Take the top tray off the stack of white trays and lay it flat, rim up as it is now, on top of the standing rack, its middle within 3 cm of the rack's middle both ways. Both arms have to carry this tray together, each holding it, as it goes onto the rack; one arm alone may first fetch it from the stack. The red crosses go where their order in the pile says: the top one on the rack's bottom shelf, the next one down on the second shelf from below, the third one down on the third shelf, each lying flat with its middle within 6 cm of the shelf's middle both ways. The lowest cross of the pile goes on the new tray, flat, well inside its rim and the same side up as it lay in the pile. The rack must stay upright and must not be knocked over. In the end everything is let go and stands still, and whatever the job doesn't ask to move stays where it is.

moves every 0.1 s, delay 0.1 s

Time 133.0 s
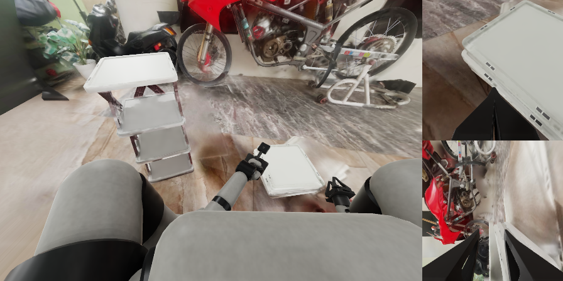C545 R650662339526506596499600494035e579605259 L565657362554562557573499432000e487606269

R495504497 L501515504
R497505497 L505507504
R498506496 L508502504
R499506496 L512498506
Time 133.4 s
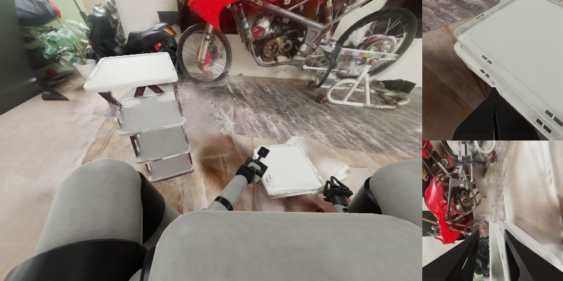C545 R649662340526506596499600494035e577606259 L567663361554563556573499431000e490605271

R499506496 L512497507
R499505496 L512497506
R499506496 L512497506
R500504497 L512498506
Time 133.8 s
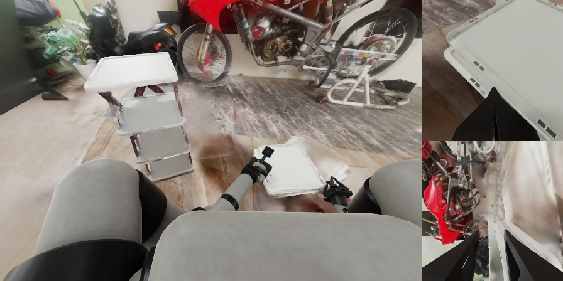C545 R648662339526507596499600493035e577606259 L572663362555562556572498431000e494603273

R500503498 L512498505
L512498505
R500502499 L513497506
L513497506
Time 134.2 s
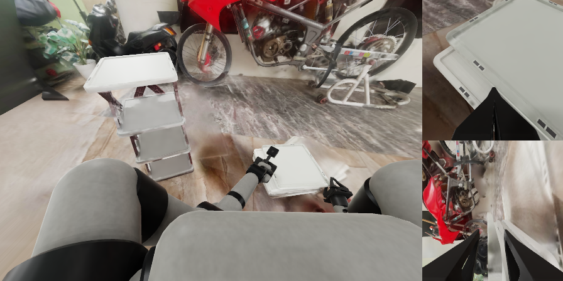C545 R648663339526507596499600493035e577606259 L578663362555562556572498431000e499600276

L513496506
L513496506
L513496506
L511497505
